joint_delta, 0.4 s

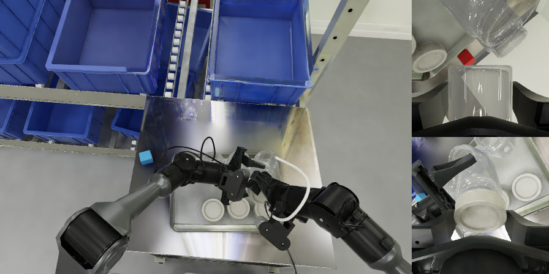R joints 43 82 -75 1 61 -107, 257 -76 203, 33 33 -88, -44 -77 -46, 72. L joints -31 110 -69 93 -44 -22, 319 -67 135, 11 -88 -46, 77 -22 60, 74. Camera 73 58 819, 48 3 -88, 7 -100 1

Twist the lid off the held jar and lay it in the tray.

R511475497506530519486 L500500501484510505483
